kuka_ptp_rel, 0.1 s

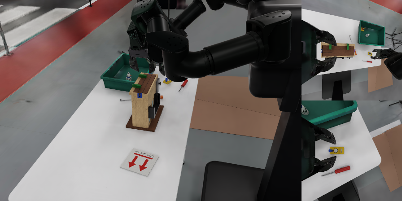R joints -91 -47 121 -87 141 -55 -38, 437 -398 34, -6 -16 -99, -91 41 -1, 54. L joints -83 30 -73 -105 24 72 -63, 470 11 264, 1 -38 -93, -100 -3 0, 49. Camera 152 1109 837, 21 -82 -54, -97 -25 0

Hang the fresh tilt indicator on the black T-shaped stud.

R: PTP_REL {A1 0.38, A2 0.21, A3 -0.04, A4 0.49, A5 0.00, A6 0.28, A7 0.08}
R: GRIP(54.7)
L: GRIP(50.0)
